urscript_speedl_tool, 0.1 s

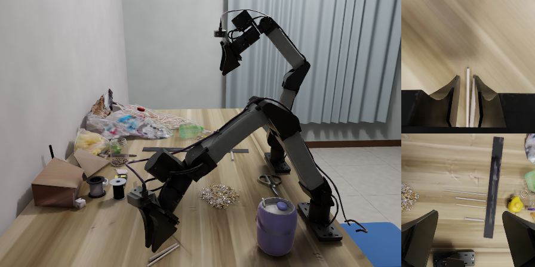R 94 173 1393, -79 62 0, -6 -7 100, 87. L -127 536 715, -50 65 -57, -75 0 66, 20. Camera 597, 0 31 95, 100 0 0

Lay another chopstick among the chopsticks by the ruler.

speedl(in_tool([0.000, 0.000, 0.000, 0.00, 0.00, 0.00]), a=5) # right
rq_move(0) # right
speedl(in_tool([-0.028, 0.005, 0.035, 0.00, 0.00, 0.00]), a=5) # left
rq_move(193) # left
